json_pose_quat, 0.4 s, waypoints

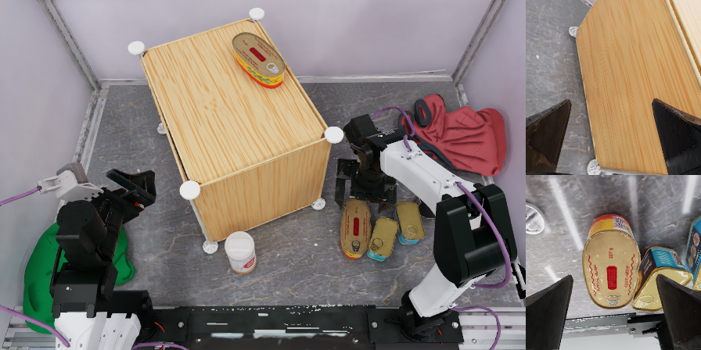R 267 -208 78, 14 -3 -99, -13 -99 2, 84. L 237 292 254, 98 4 -20, 15 -82 56, 84. Camera -156 1 961, 50 3 -86, 1 -100 -3
{"right": {"position": [0.267, -0.208, 0.078], "rotation": [0.013, 0.995, -0.065, 0.069], "gripper": 0.084}, "left": {"position": [0.237, 0.292, 0.254], "rotation": [0.176, 0.734, 0.246, 0.608], "gripper": 0.084}}

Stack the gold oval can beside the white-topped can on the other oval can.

{"right": {"position": [0.278, -0.205, 0.027], "rotation": [0.004, 0.994, -0.070, 0.081]}, "left": {"position": [0.237, 0.292, 0.255]}}
